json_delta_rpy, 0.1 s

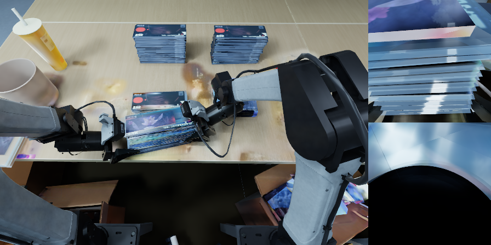R 308 14 25, -25 82 -51, 96 28 -1, 75. L 268 172 28, 21 -85 -48, -97 -25 2, 73. Camera 61 10 544, 47 1 -88, 1 -100 0

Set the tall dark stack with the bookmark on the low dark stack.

{"right": {"position": {"x": -0.6, "y": 0.2, "z": 8.0}, "grip": 0.50}, "left": {"position": {"x": -0.7, "y": 0.1, "z": 8.5}, "rotation": {"roll": 0.1, "pitch": 0.2, "yaw": -0.1}, "grip": 0.50}}
